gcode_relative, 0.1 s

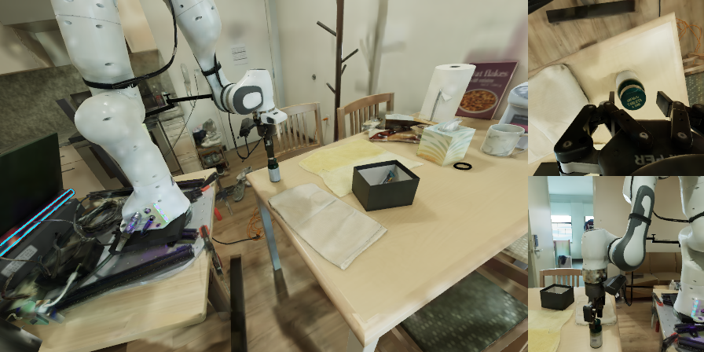R 401 176 109, 0 0 -100, 12 99 0, 66. Camera 311 -582 519, 5 84 -54, 97 -16 -16

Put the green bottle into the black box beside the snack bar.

G91 G1 X0.1 Y0.2 Z-0.6 A0.0 B0.0 C0.0 S66.4
